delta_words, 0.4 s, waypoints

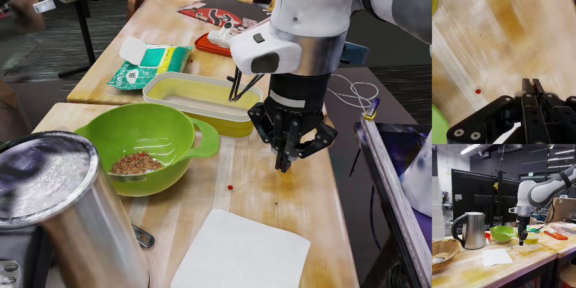R 104 367 388, -1 100 -1, 82 0 -57, 6. Camera 439, 0 65 76, 100 0 0

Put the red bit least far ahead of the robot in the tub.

R left 104 up 39 away 143 ccw 10 tipright 1 close 6
